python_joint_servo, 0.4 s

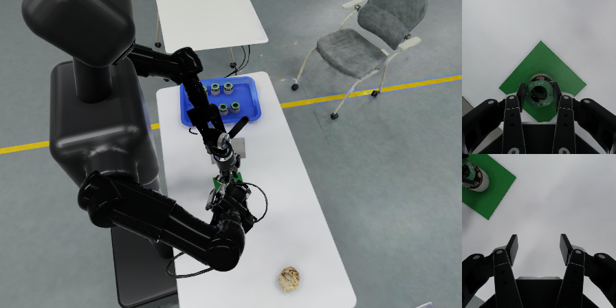R joints 65 -30 -16 91 -75 27 -27, 307 -160 125, 20 15 -97, 60 -80 0, 60. L joints -64 -10 19 -60 -110 33 -27, 319 8 65, 16 -17 -97, -74 -68 -1, 41. Camera 169 -536 1146, 14 52 -84, 97 -25 0
right.servo_j([1.131, -0.519, -0.280, 1.596, -1.310, 0.464, -0.479])
right.gripper.move(0.060)
left.servo_j([-1.121, -0.175, 0.339, -1.046, -1.924, 0.583, -0.472])
left.gripper.move(0.041)

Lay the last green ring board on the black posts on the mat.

right.gripper.move(0.061)
left.servo_j([-1.101, -0.189, 0.315, -1.022, -1.891, 0.600, -0.465])
left.gripper.move(0.031)
